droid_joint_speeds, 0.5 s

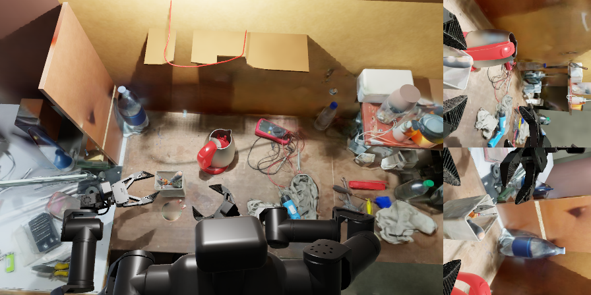R joints -32 -47 88 -130 -41 9 -36, 301 89 245, 60 72 -34, 76 -65 -2, 95. L joints 21 40 13 -98 25 -7 -72, 350 245 239, 33 -90 -29, -94 -34 -1, 64. Camera 39 19 1462, 34 -2 -94, -4 -100 1

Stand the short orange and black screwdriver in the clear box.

[0.00, 0.00, 0.00, 0.00, 0.00, 0.00, 0.00, 0.00, 0.11, 0.05, 0.16, -0.07, 0.10, 0.04, -0.05, 0.00]
